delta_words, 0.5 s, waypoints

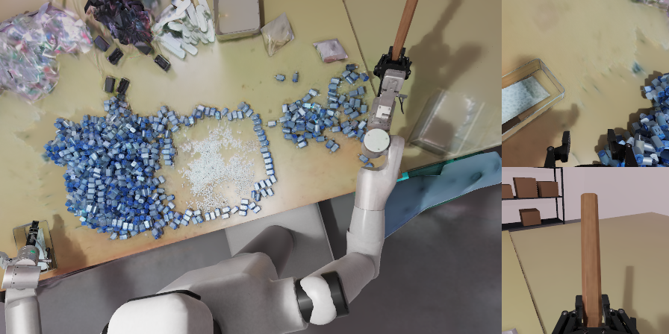R 192 923 331, 24 14 96, 97 -6 -24, 24. L -954 936 -178, -61 71 35, 36 -15 92, 48. Camera 1116, -21 98 4, 98 21 0

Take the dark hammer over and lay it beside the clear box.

R left 53 up 17 near 15 tipaway 6 ccw 11 tipright 8 close 24 L right 47 up 20 away 52 tipaway 3 cw 12 tipright 4 open 1
